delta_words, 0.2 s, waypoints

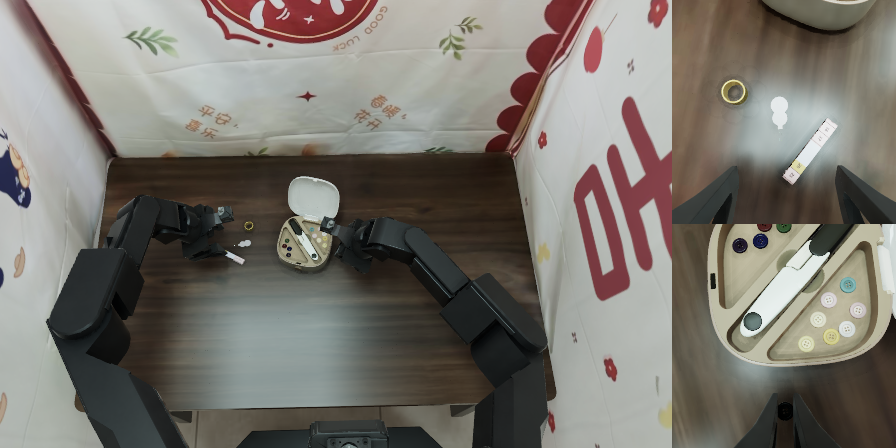R 23 1202 458, -50 86 13, 31 4 95, 9. L -244 1196 486, 50 86 10, 20 0 -98, 59. Camera 1254, 1 91 40, 100 -1 0

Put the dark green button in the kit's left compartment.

R left 10 up 33 away 8 tipaway 3 cw 1 tipleft 2 close 5 L right 0 open 1
